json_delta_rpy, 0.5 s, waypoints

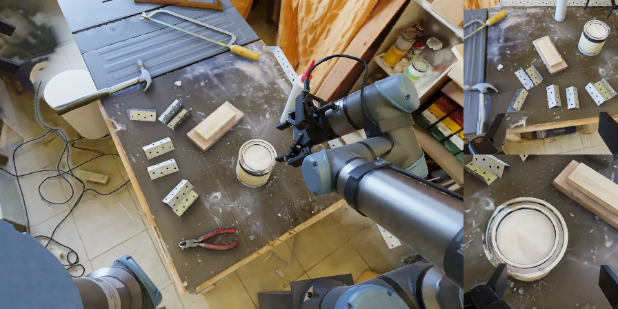R 407 -204 128, 15 55 -82, 98 -21 4, 88. L 486 292 396, 17 -62 -77, -96 -27 0, 88. Camera 81 -4 760, 43 -11 -89, -12 -99 6

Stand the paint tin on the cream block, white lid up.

{"right": {"position": {"x": -42.3, "y": -13.9, "z": -11.1}, "rotation": {"roll": 5.5, "pitch": 1.4, "yaw": -6.5}}, "left": {"position": {"x": 0.2, "y": 0.0, "z": -0.2}}}
